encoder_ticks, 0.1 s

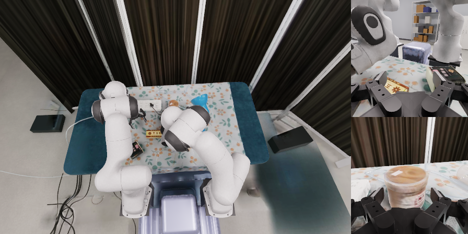R joints 57 40 -17 -125 -124 123 128, 567 26 44, 96 -12 -24, -13 -99 -1, 85. L joints 5 51 11 -89 -26 59 126, 402 254 107, -83 -54 -17, -55 84 0, 85. Camera -193 7 1229, 50 0 -86, 0 -100 0
2701,2502,1853,627,635,3444,3509,85,2110,2629,2170,1037,1756,2724,3485,85

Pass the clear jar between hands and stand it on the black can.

2689,2512,1849,650,626,3469,3492,85,2110,2629,2170,1037,1756,2724,3485,85
